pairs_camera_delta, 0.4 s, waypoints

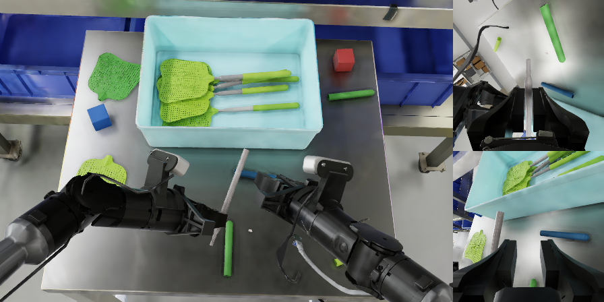R 70 47 776, -50 -39 77, 80 14 59, 25. L -15 106 762, 75 17 64, -62 -16 77, 8. Camera 842, 3 -41 -91

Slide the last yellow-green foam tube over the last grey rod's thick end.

R: position x=+58 y=-5 z=+29 rotation rx=+2.3 ry=+18.2 rz=-11.1 grip=+1 | L: position x=-19 y=-10 z=-3 rotation rx=+14.9 ry=-8.4 rz=+11.2 grip=-8
